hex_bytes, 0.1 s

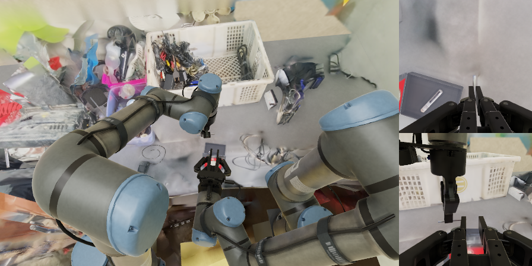R 39 819 291, 13 28 95, 99 -1 -13, 20. L -2 894 405, -8 99 -12, -14 10 98, 4. Camera 952, -2 91 42, 100 2 0

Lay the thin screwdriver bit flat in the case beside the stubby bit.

800800800800800800FF27A67B781A872831966FFF
